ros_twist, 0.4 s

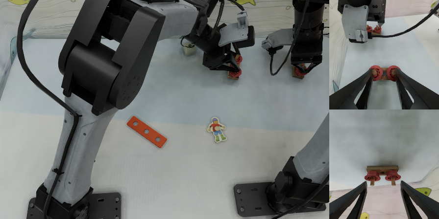R 354 -386 46, -15 -45 -88, 95 -32 0, 71. L 350 -180 58, -18 -79 -59, -98 22 0, 49. Camera -8 50 574, 40 -5 -92, -7 -100 3

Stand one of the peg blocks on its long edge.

right_twist: {linear: {x: 0.000, y: 0.001, z: -0.004}, angular: {x: 0.00, y: 0.02, z: 0.02}}
right_gripper: {position: 0.072}
left_twist: {linear: {x: -0.009, y: 0.037, z: 0.034}, angular: {x: 0.15, y: -0.05, z: 0.35}}
left_gripper: {position: 0.042}
